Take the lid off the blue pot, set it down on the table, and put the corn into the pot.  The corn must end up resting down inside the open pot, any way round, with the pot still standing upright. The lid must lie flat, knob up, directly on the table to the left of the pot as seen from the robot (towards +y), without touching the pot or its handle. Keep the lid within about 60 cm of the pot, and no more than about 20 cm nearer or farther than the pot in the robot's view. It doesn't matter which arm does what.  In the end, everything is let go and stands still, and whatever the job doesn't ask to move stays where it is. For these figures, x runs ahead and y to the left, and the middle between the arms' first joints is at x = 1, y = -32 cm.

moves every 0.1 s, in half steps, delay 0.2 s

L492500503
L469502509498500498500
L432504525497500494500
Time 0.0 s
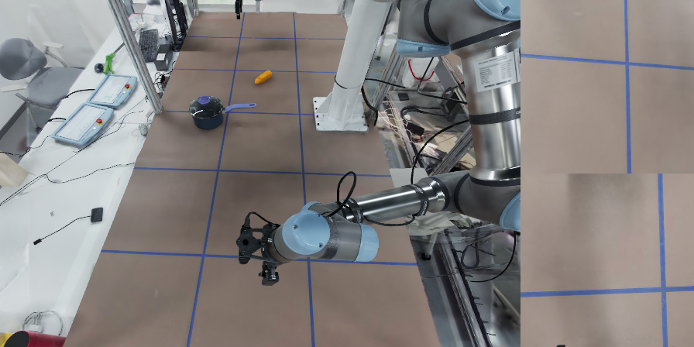C555 R469707706497600500510500599088 L501690310473595515504485599088

L386508546495500490500
L341514574493500487500
L298520613490502483500
L263528661488502481500
L309524638490502485500
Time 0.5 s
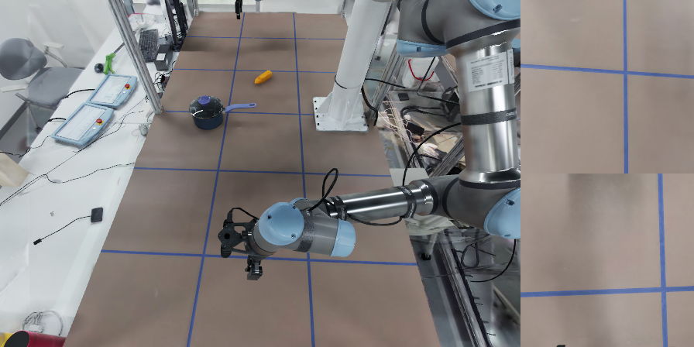C555 R469707706497600500510500599088 L486691316477597513503487599088

L295532683490502485500
L354524643493502489500
L331534700491502489500
L373526660493502491500
L348538730491502489500
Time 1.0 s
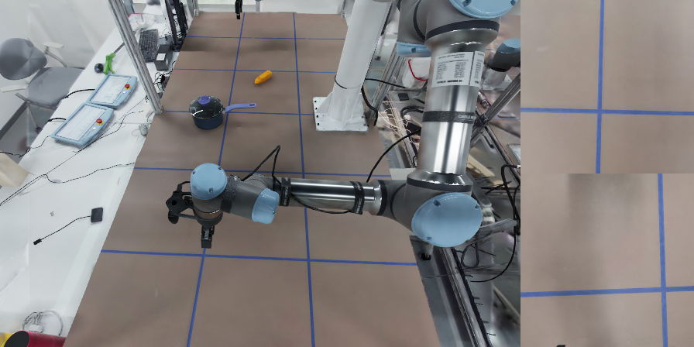C555 R469707706497600500510500599088 L457696339485599508503492600088

L388530684493500493500
L370540762493502491500
L405532711495500492500
L397542792493502491500
L427532731495502492500
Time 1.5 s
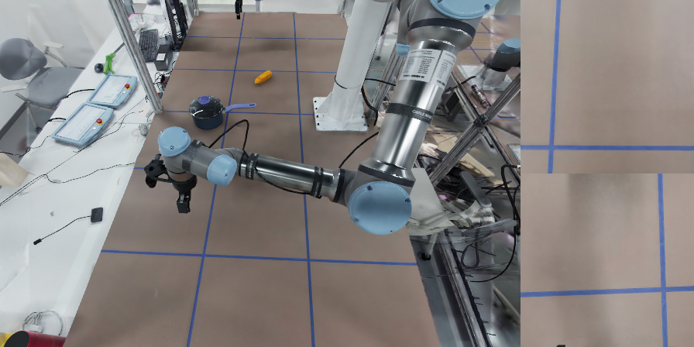C555 R469707706497600500510500599088 L436701371490599504503496600087

L427538811493502493500
L450528744495502494500
L460534822495502494500
L477524752497502494500
L494528822497502494500
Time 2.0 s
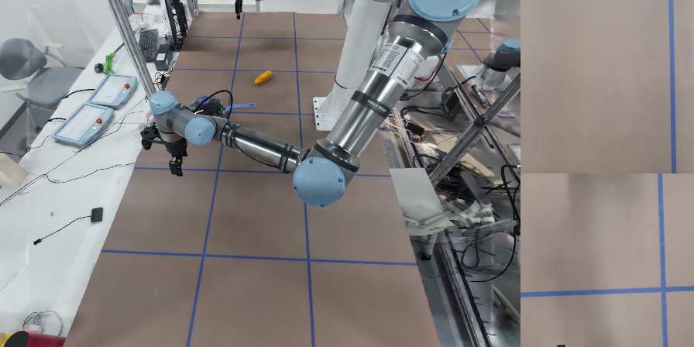C555 R469707706497600500510500599088 L425706410494600501504499600087

L503520749
L523518809497502494500
L524512739
L545508789
L538504721
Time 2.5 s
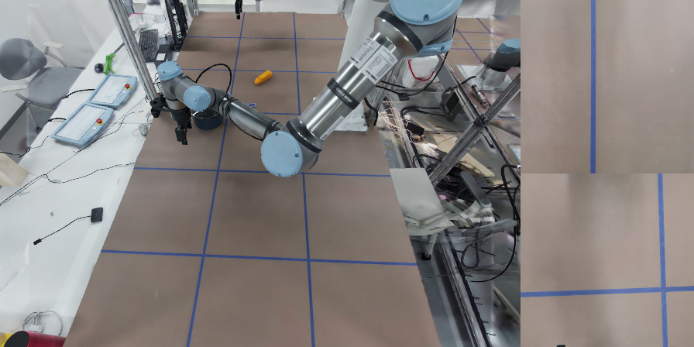C555 R469707706497600500510500599088 L425710453497600500505500600087

L560500759500500496500
L550498696
L567494722
L577488725500500496500
L580486717
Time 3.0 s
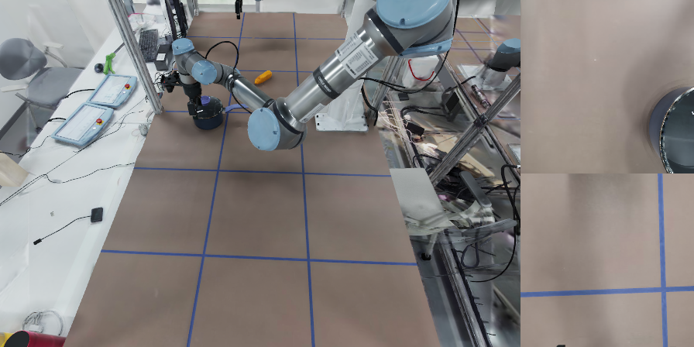C555 R469707706497600500510500599088 L432710488499600500505501600087

L568486678
L548490622
L532494573
L518496538
L510498521
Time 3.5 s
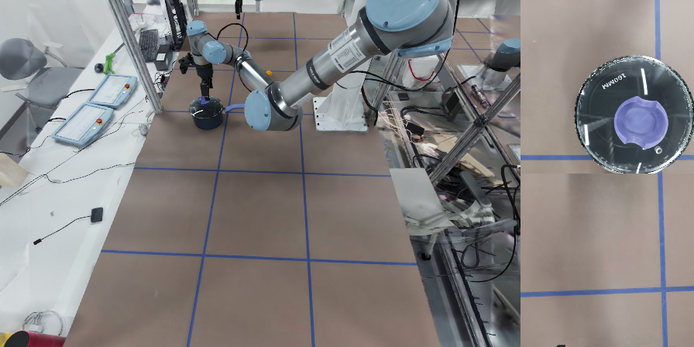C555 R469707706497600500510500599088 L441708514500600499505501600087

L505498512
L503498508
L502500504
L500500502
hold
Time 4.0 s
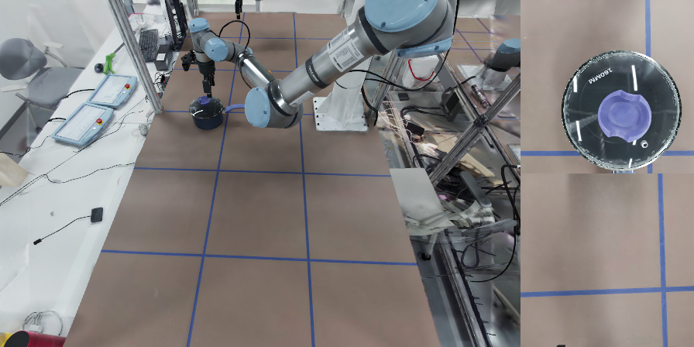C555 R469707706497600500510500599088 L442708516500600499505501600087

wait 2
R503508490502496500500
R510530457504486502500
R525560409508470503500
R545590351513450507500
R570614294513434511500
R563594323509444509500
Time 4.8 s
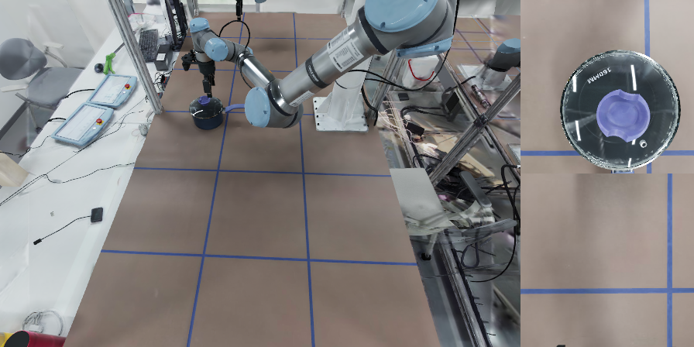C555 R470711700497600502502498600088 L442708516500600499505501600087

R587600286505434512500
R614596255500428516500
R598574299499442512500
R627568268494436517500
R597544329493454513500
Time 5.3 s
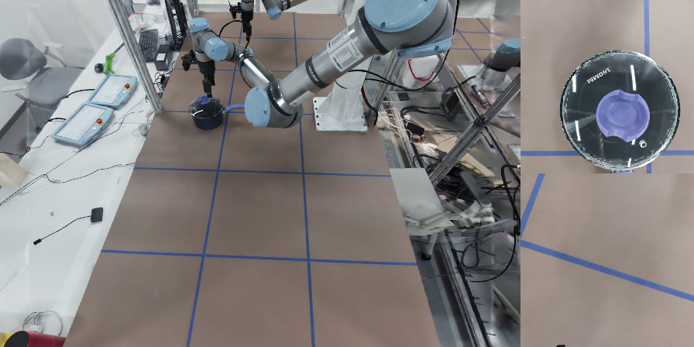C555 R483727668489599504468493595088 L442708516500600499505501600087

R627538300485448514500
R647526284479446514500
R623516325483456512500
R635504324479458510500
R627496344479464510500
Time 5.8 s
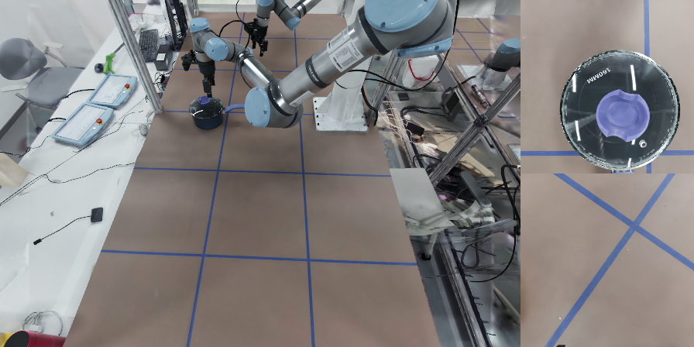C555 R501734637482598494444495583088 L442708516500600499505501600087

R608492373481470508500
R578492412486480505500
R547492447490488503500
R525494471494494501500
R513496487
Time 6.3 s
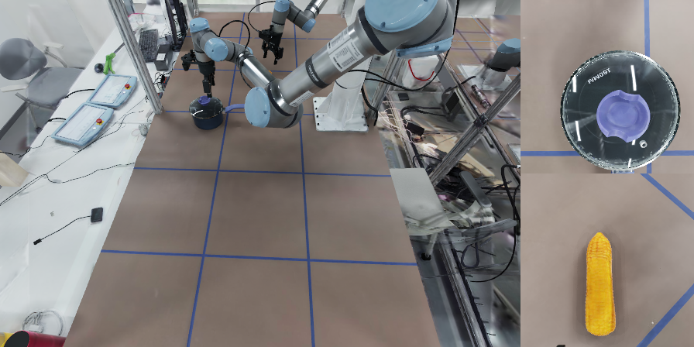C555 R517734618480596482432499573088 L442708516500600499505501600087

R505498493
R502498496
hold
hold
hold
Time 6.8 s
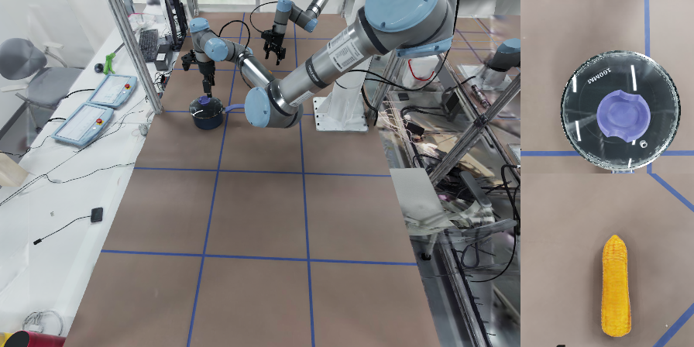C555 R519733617480596481431501572088 L442708516500600499505501600087

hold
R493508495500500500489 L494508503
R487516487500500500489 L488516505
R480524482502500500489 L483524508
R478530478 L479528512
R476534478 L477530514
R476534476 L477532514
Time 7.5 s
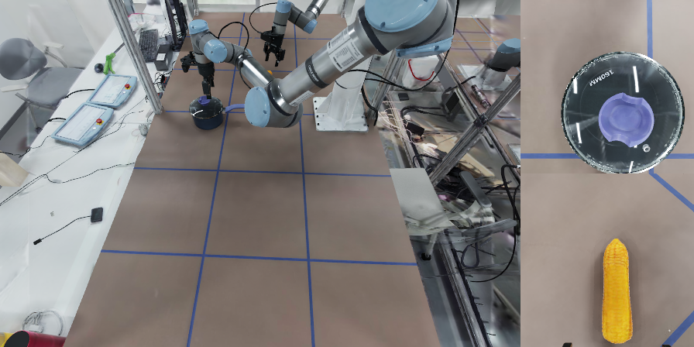C555 R517735615481596480431501572077 L441710516500600499505501600087

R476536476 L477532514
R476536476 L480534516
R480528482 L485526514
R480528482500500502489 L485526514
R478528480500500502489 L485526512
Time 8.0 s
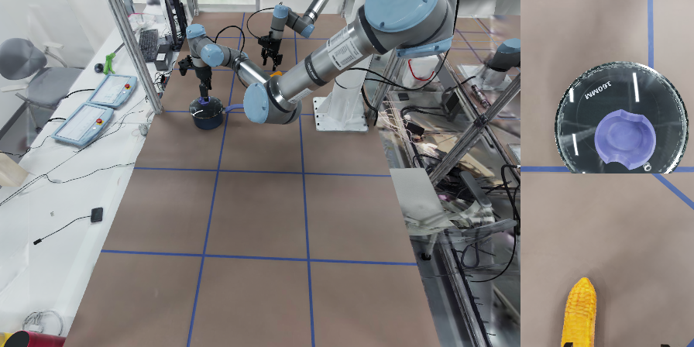C555 R513740611481596481431500572077 L437715517500600499505501600087

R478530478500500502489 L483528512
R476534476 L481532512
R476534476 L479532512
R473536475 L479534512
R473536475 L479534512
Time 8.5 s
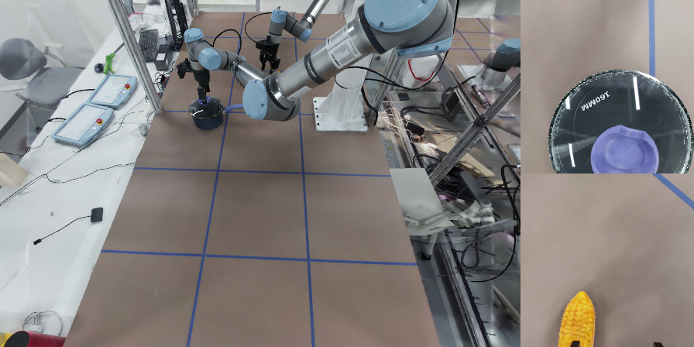C555 R510744608480596481431500572066 L434720518500600499505501600087

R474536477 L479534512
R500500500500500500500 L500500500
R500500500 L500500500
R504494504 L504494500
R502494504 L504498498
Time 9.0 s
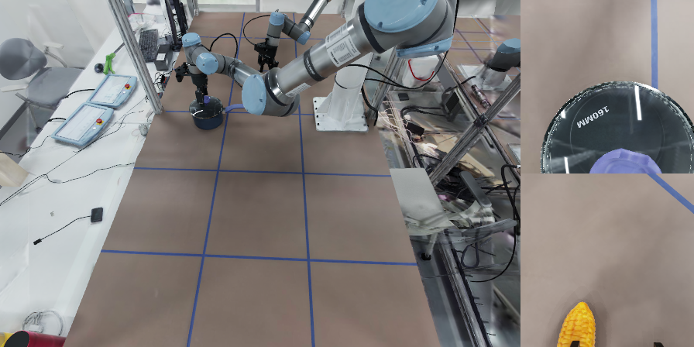C555 R508745605479596480430500572066 L431723518500600499505501600087

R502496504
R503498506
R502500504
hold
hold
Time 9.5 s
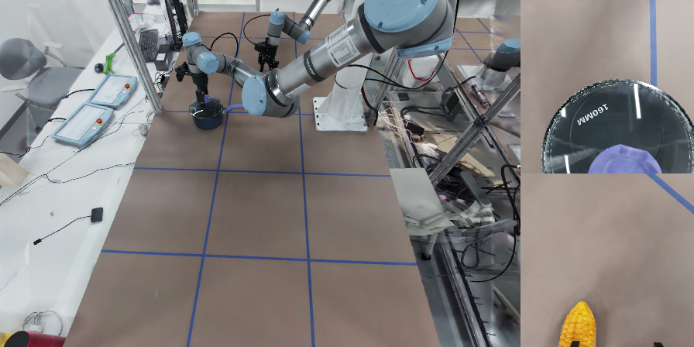C555 R509744605479596480430500572066 L431723518500600499505501600087

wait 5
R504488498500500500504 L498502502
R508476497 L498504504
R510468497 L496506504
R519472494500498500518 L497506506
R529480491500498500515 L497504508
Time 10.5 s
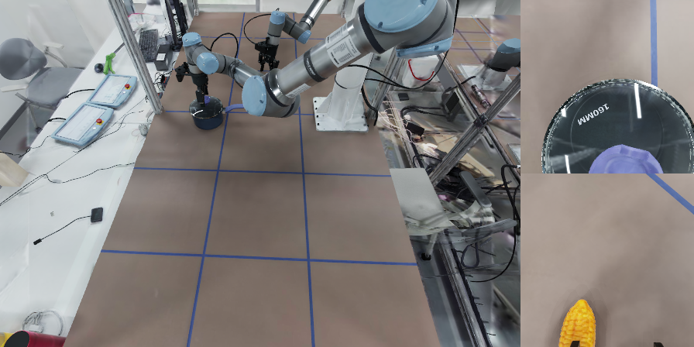C555 R509743605479596480431500572069 L431723517500600499505501600087

R537488488500496500514 L499502510
R543494488500496500514 L499502508
R545498485 L499502510
R547498485502496498500 L501502510
R541500488 L501502508
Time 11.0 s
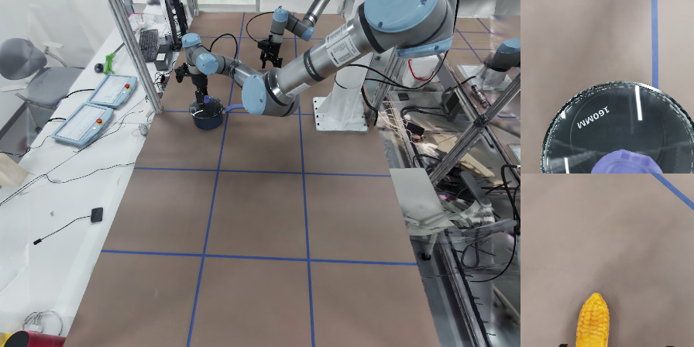C555 R514740604480596480429500571084 L431724518500600499505501600087

R531512491502498498491 L501502508
R521524494502498500491 L501504508
R514534497500498500491 L501504508
R508542497 L501504506
R506546497 L501504506
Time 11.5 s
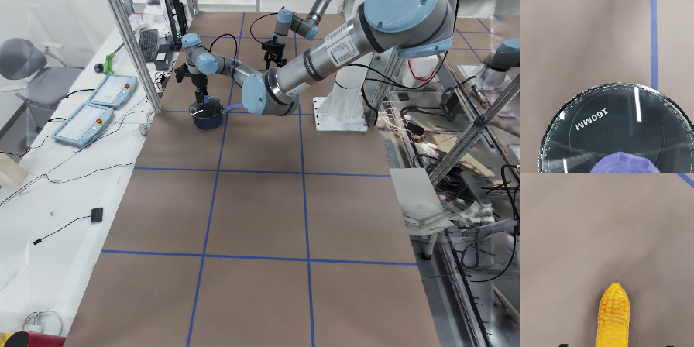C555 R519742602481596480428500570077 L431724518500600499505501600087

R504546498 L500504504
R504542498500500500460 L500510504500500500460
R502538498500500500460 L500516502500500500460
R502526498500500500460 L500514502500500500460
R500516498 L500508500
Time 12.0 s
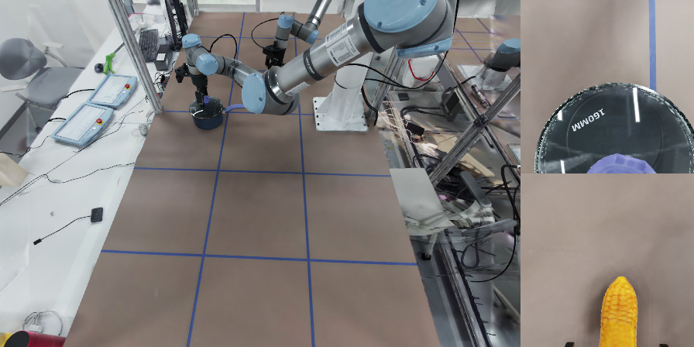C555 R520748602481596480428500570075 L430725519500600499505501600087

R500506498500500500460 L500502500500500500460
R500500498500500500460 L500498500500500500460
R500498498500500500465 L500496500500500500460
R500496498500500500465 L500496500500500500460
R500472498500500500469 L500480500
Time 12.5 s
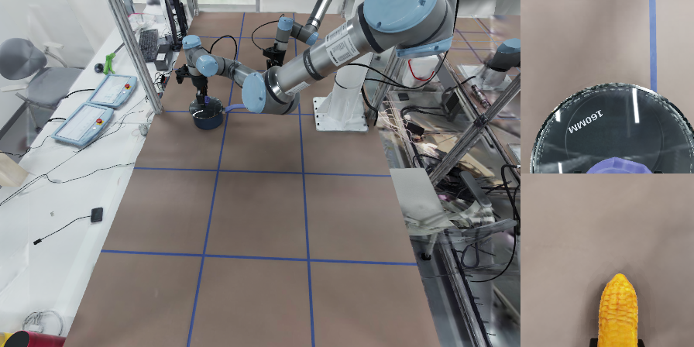C555 R520750602481596480428500570032 L430726519500600499505501600063

R500448498500500500469 L500464500
R487414489500500500469 L499442488
R476390480 L497426472
R460372466 L493414454
R449362455 L494410444
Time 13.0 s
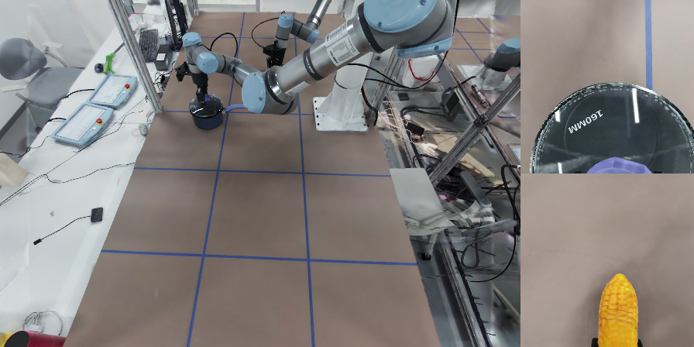C555 R520743602481596481428500570032 L431722519500600499505501600063

R440356446 L494406438
R436354442 L494404436
R434352440 L493404434
R433352438 L493404434
R433350438 L495404432
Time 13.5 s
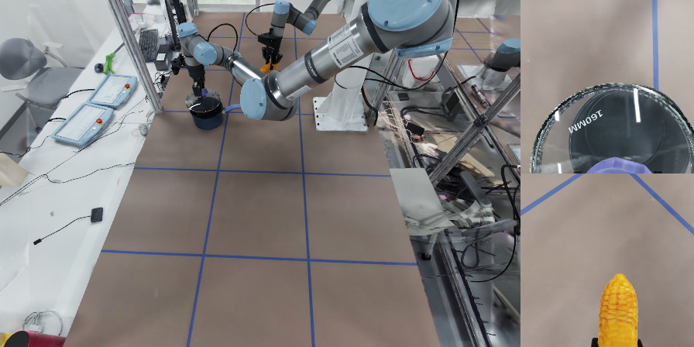C555 R512723594481596481428500570032 L430708512500600499505501600063

R433350438 L495404432
R449386455 L497426446
R465422469 L496448462
R480454482 L498470476
R489476491 L496484484
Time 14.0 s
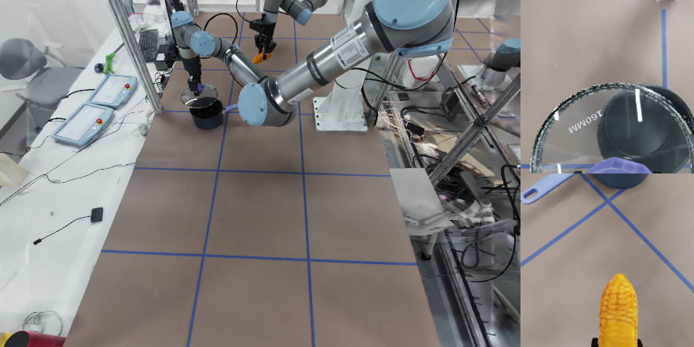C555 R503703586481596481428500570032 L430695504500600499505501600063

R493486495 L497492488
R496494498 L497494490
L497496492
L498498496
R502504502
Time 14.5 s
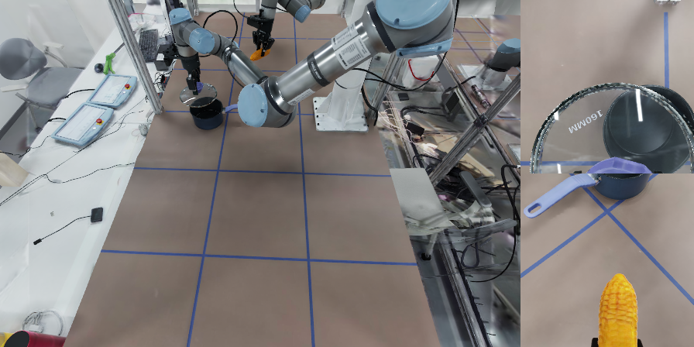C555 R501699585481596481428500570032 L430693502500600499505501600063

R502504502
R502504502
R502504502
hold
hold
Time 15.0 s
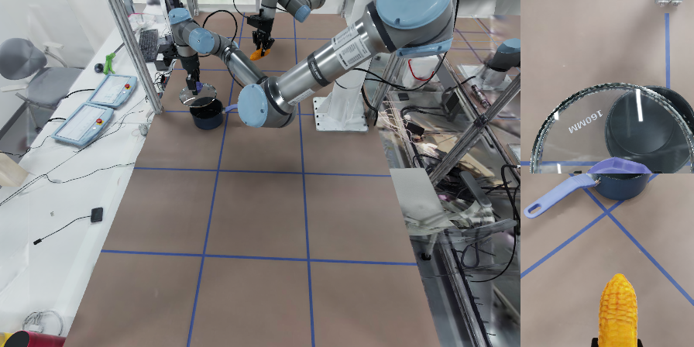C555 R501699585481596480428500570032 L429693501500600499505501600063

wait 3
L493536452
L480614337
L478682221
L482664239
L490622298
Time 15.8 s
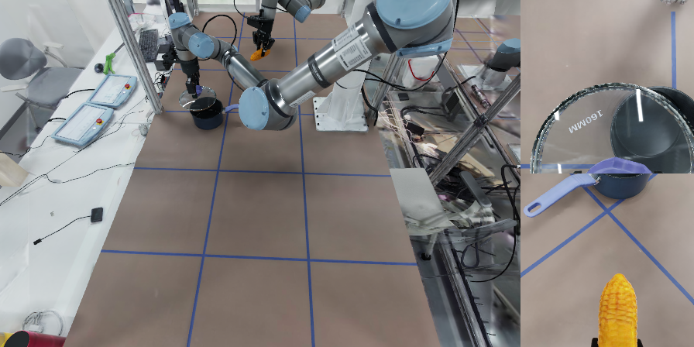C555 R501700585481596481428500570032 L428701492500600499505501600063

L500600321
L502564381
L502542415
L501524450
L501510472
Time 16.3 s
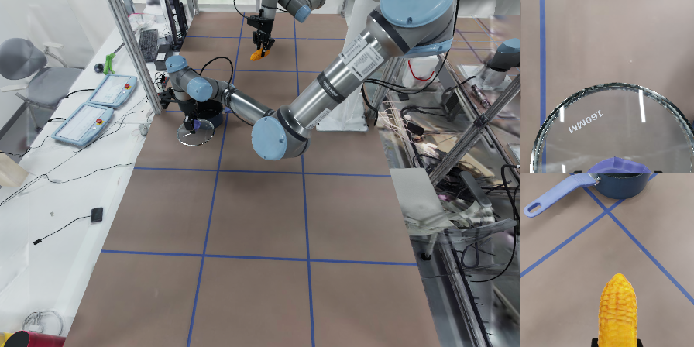C555 R501700585481596481428500570032 L427719463500600499505501600063

L501504486
hold
L500496504
L499494508
L499494510
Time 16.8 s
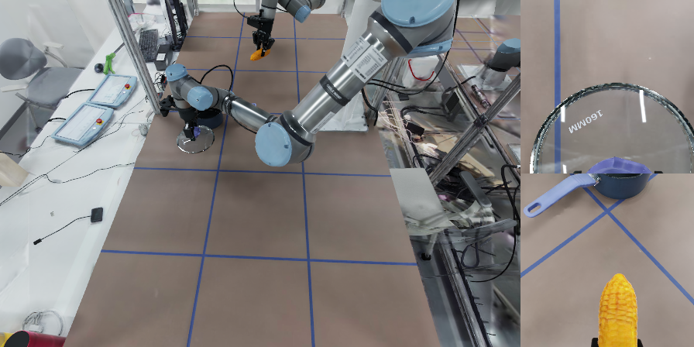C555 R501700585481596481428500570032 L427721458500600499505501600063

L499496508
L499496510
L499498506
hold
hold
hold
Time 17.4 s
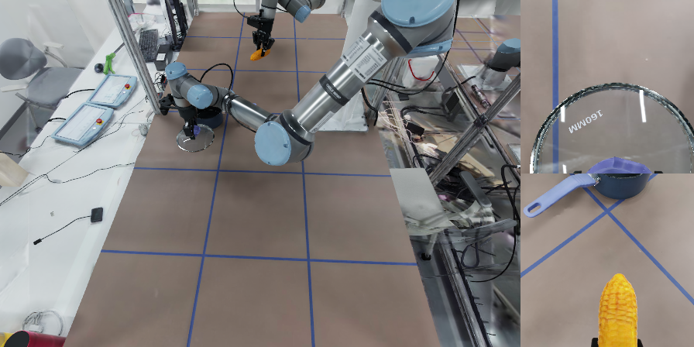C555 R501700585481596481428500570032 L427720460500600499505501600063

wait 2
R496504496
R482514486
R461528472500504500490
R435544452
R409560433500508500490
R383574413500510500490
R363582395500510500490
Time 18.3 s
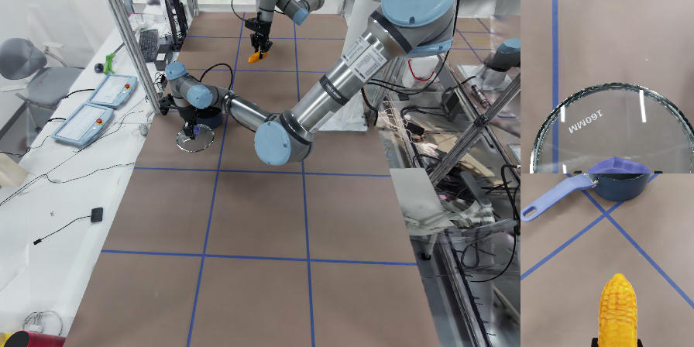C555 R496704581481596481429500570032 L427720459500600499505501600063

R345586379500512500490
R334584364500512500490
R327580355500514500490
R324570347500514500490
R326558345500516500490
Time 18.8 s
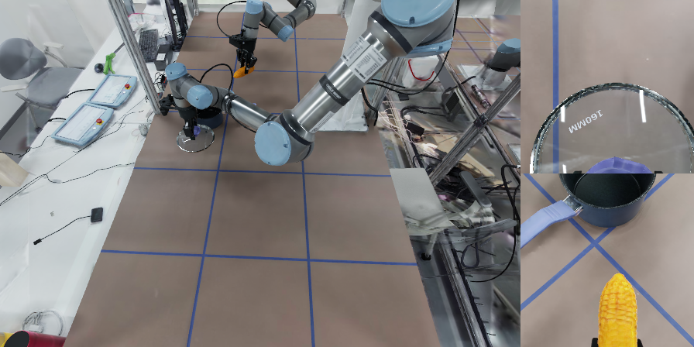C555 R474717564480596482433500575032 L427720459500600499505501600063

R332546346500516500490
R342532349500516500490
R353518356498514500490
R368506367498514500490
R385496379498512502490
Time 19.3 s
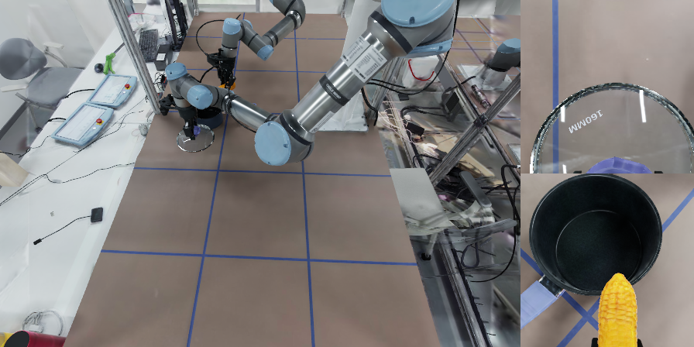C555 R449725541479596484439500580032 L427720459500600499505501600063

R403490393500510502490
R419486410500510502490
R436484428500508500490
R455484448
R471488467
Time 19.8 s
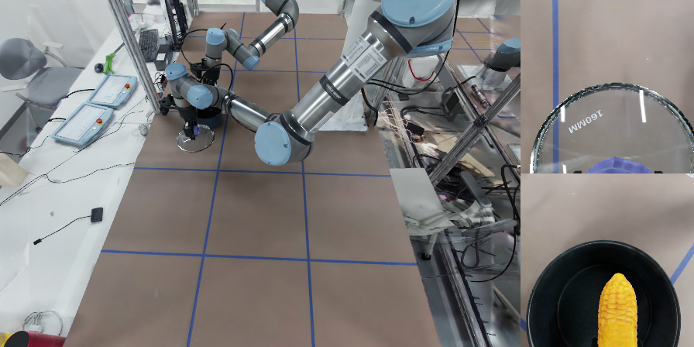C555 R434725525477596485444500583032 L427720459500600499505501600063

R484492480
R491494489
R495496492
R498496496
R498496496
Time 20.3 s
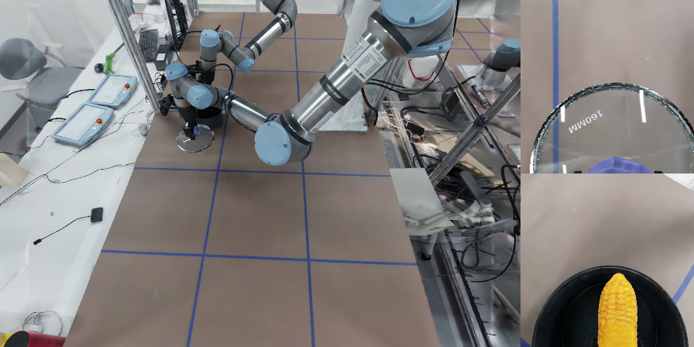C555 R430724521477596485445500584032 L427720459500600499505501600063

hold
hold
hold
hold
hold
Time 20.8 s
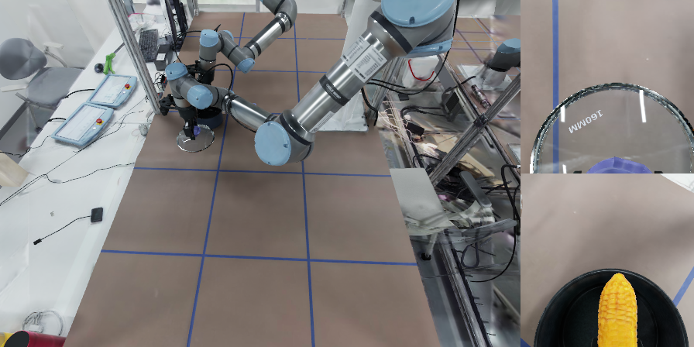C555 R430723520477596485446500584032 L427720459500600499505501600063

R502512500 L500512500
R504524500 L500524500
R506536497 L500536500
R508546497 L502544500
R509550493 L502548500
R507552493 L502550500
R507552493 L502550500
R507548493 L502548500
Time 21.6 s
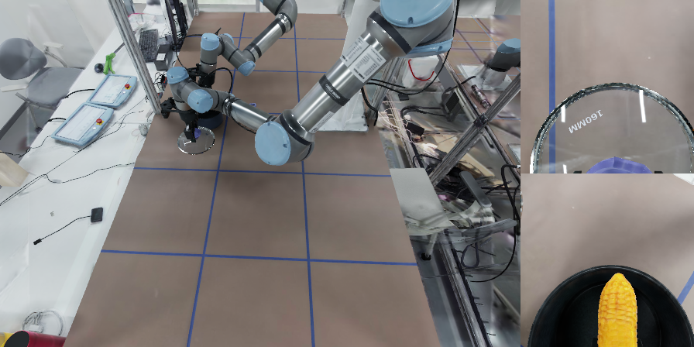C555 R430729520477596485446500584032 L427725459500600499505501600063

R508548495 L500548500
R506550495 L500548500
R506550495 L500550500
R506552495 L500550500
R504552498 L502552500
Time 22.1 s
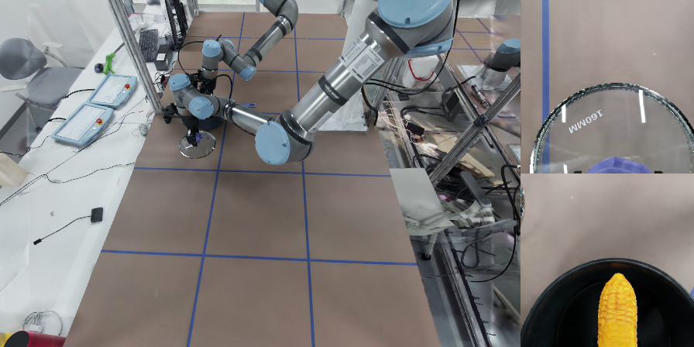C555 R431736520477596485446500584032 L427732459500600499505501600063

R504552498 L502552500
R504552498 L502552500
R504548498 L500548500
R504544498 L500542500
R504540498 L500538500
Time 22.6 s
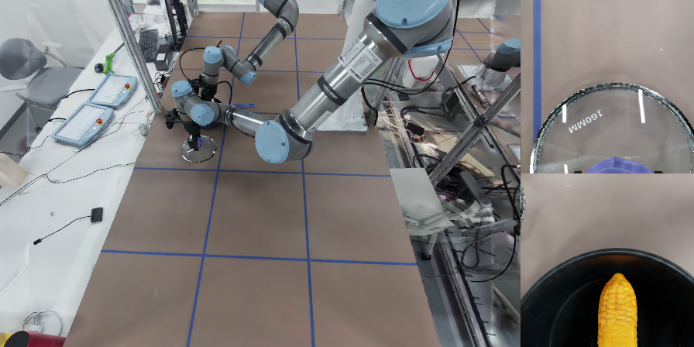C555 R431743520477596485446500584032 L427740459500600499505501600063

R504528498500500500521 L500528500502502500525
R506520497500500500521 L502518500502502500525
R506512497500500500521 L502512500502500500525
R506508497500500500521 L502506502500500500525
R504504498500500500518 L502504500500500500525
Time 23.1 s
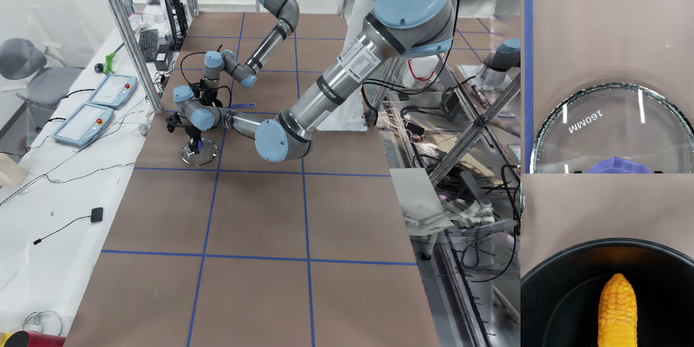C555 R431747520477596485446500584035 L427744459500600500506500600063

R504504498 L502504500500500498510
R504504498
R502502498
hold
hold
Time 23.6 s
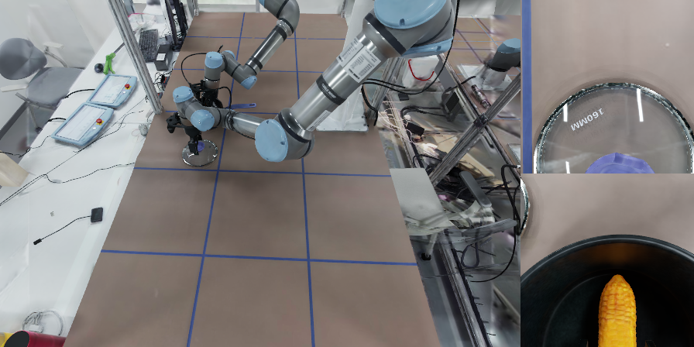C555 R431748520477596485446500584053 L427745459500600500506500600087

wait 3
R500466500 L500474500
R500432500 L500448500
R500388502 L498412500
R497354510 L497384492
R499328510502500500535 L497366492
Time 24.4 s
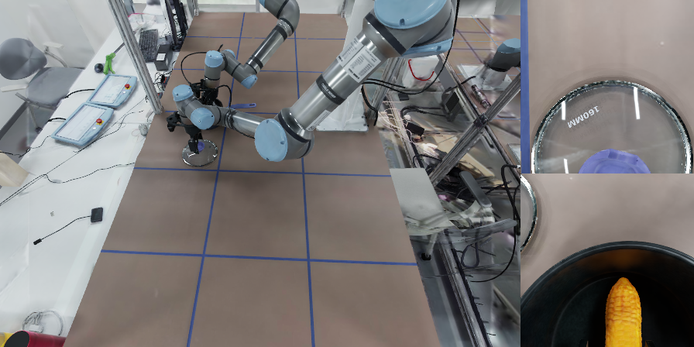C555 R431743518477596485446500584053 L427741460501600500506500600087

R499314510502500500535 L499354492
R499356510500500500535 L499386494
R501400510500500500535 L499422494
R501444508500500500521 L499456494
R499474508500500500505 L499478494
